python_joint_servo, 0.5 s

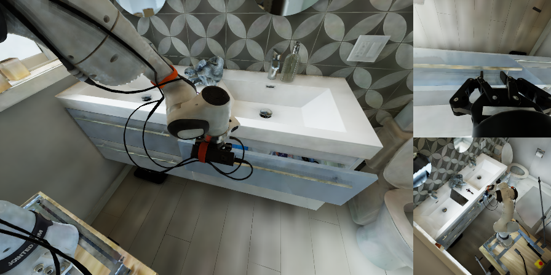R joints -41 31 9 -122 23 155 -68, 516 -288 -99, 20 14 -97, -27 96 9, 53. Camera 122 -491 451, 61 35 -71, 45 -89 -5
arm.servo_j([-0.710, 0.539, 0.162, -2.121, 0.408, 2.703, -1.190])
arm.gripper.move(0.053)

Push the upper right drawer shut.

arm.servo_j([-0.710, 0.567, 0.160, -2.097, 0.409, 2.708, -1.191])
